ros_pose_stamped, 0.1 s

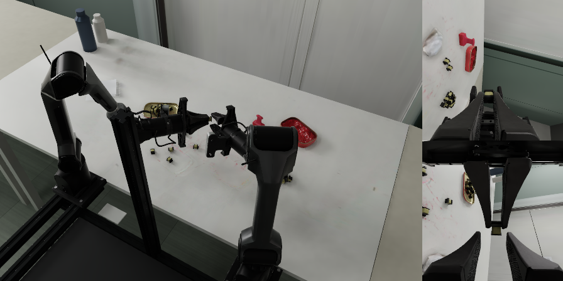R 321 -2 156, 48 86 -18, 27 6 96, 34. L 304 28 162, 78 -60 -16, 25 6 97, 12. Camera -400 -388 925, 60 33 -72, 49 -87 0
right_pose: {position: {x: 0.3207, y: -0.0024, z: 0.1558}, orientation: {x: 0.268, y: 0.720, z: 0.633, w: 0.095}}
right_gripper: {position: 0.0336}
left_pose: {position: {x: 0.3038, y: 0.0281, z: 0.1618}, orientation: {x: 0.648, y: 0.403, z: 0.229, w: 0.604}}
left_gripper: {position: 0.0124}

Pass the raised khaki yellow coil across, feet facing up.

right_pose: {position: {x: 0.3205, y: -0.0024, z: 0.1557}, orientation: {x: 0.267, y: 0.720, z: 0.633, w: 0.095}}
right_gripper: {position: 0.0340}
left_pose: {position: {x: 0.3055, y: 0.0268, z: 0.1579}, orientation: {x: 0.650, y: 0.405, z: 0.226, w: 0.601}}
left_gripper: {position: 0.0058}
